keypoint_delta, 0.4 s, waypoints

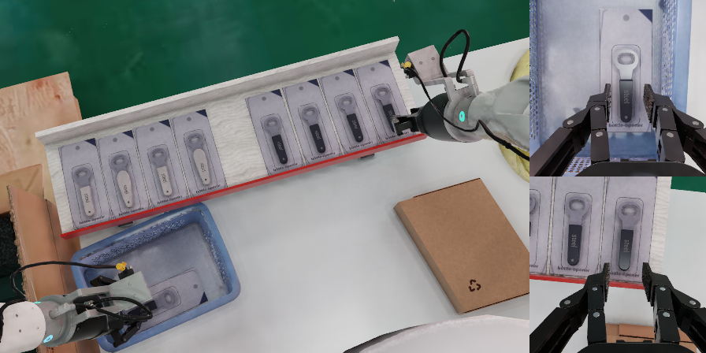R 250 1030 408, -16 92 36, 93 2 37, 34. L -222 1136 88, 35 92 16, 42 0 -91, 34. Camera 1201, 0 96 28, 100 0 0

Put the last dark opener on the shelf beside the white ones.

R500500500496500499505500502 L500545504505498491502501499
